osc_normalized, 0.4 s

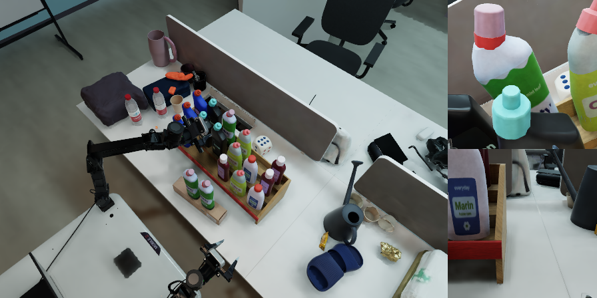R 249 -309 175, 100 -3 -3, -3 -100 2, 88. L 504 88 364, 95 -12 -30, -24 -89 -39, 57. Camera 46 -476 1364, 37 37 -85, 71 -70 1

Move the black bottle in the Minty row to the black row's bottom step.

[0.000, 0.000, 0.000, 0.000, 0.000, 0.000, -1.00, 0.182, -0.028, -0.084, 0.000, -0.001, -0.011, -0.31]
